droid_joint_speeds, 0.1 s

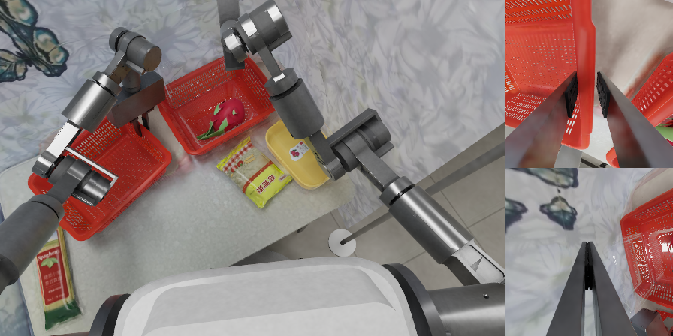R joints 166 -115 -108 -56 -14 85 117, 722 0 349, 80 1 -60, -60 -2 -80, 0. L joints -140 -94 134 -60 -31 115 -82, 569 289 97, -19 15 -97, 64 -73 -24, 22. Camera 67 10 997, 35 -4 -93, -11 -99 0

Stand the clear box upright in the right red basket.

[0.00, 0.00, 0.00, 0.00, 0.00, 0.00, 0.00, 1.00, 0.00, 0.00, 0.00, -0.01, 0.00, 0.01, 0.00, 0.90]
